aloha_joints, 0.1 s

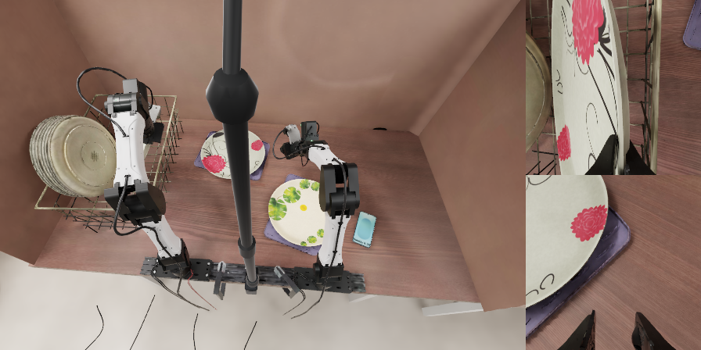R joints 10 119 86 -18 -24 -15, 515 -92 112, 51 49 -70, 58 -80 -15, 20. L joints 14 101 119 -87 -10 16, 352 384 304, 29 26 -92, 8 -96 -25, 3. Camera -180 -30 964, 54 2 -84, 8 -100 2
[0.250, 1.764, 2.077, -1.515, -0.170, 0.284, 0.03, 0.170, 2.070, 1.509, -0.311, -0.422, -0.259, 0.21]

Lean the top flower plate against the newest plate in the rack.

[0.263, 1.800, 2.077, -1.533, -0.189, 0.288, 0.00, 0.170, 2.070, 1.509, -0.311, -0.422, -0.259, 0.21]
